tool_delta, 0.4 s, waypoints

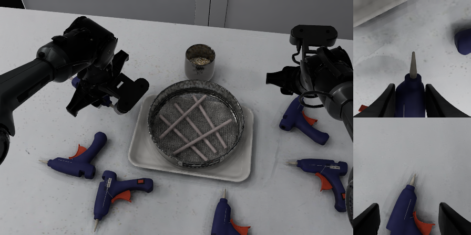R 269 611 505, 21 83 52, 97 -12 -19, 52. L -159 643 498, -11 97 23, -59 13 -80, 29. Camera 718, 0 82 57, 100 0 0

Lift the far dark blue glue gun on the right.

R500501533500471544501 L491511564490512477471
